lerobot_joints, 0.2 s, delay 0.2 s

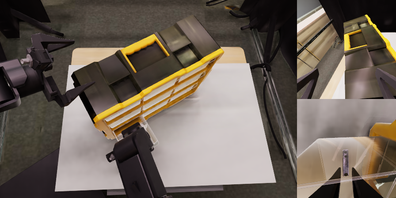R joints -83 6 95 -81 38 71 -32, 453 46 57, 2 16 -99, 7 99 16, 19. L joints 92 -55 -82 137 38 62 -81, 426 223 375, 94 1 -35, -11 -94 -31, 99. Camera 412 -41 776, 22 25 -94, 82 -58 4
{"right_j1.pos": -82.5, "right_j2.pos": 6.2, "right_j3.pos": 95.0, "right_j4.pos": -81.5, "right_j5.pos": 38.3, "right_j6.pos": 71.1, "right_j7.pos": -31.7, "right_grip.pos": 19, "left_j1.pos": 92.4, "left_j2.pos": -54.8, "left_j3.pos": -81.6, "left_j4.pos": 137.3, "left_j5.pos": 37.7, "left_j6.pos": 62.4, "left_j7.pos": -81.0, "left_grip.pos": 99}

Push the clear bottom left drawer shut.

{"right_j1.pos": -85.4, "right_j2.pos": 7.1, "right_j3.pos": 94.2, "right_j4.pos": -83.4, "right_j5.pos": 36.8, "right_j6.pos": 73.0, "right_j7.pos": -32.9, "right_grip.pos": 20, "left_j1.pos": 92.4, "left_j2.pos": -54.8, "left_j3.pos": -81.6, "left_j4.pos": 137.3, "left_j5.pos": 37.7, "left_j6.pos": 62.4, "left_j7.pos": -81.0, "left_grip.pos": 99}
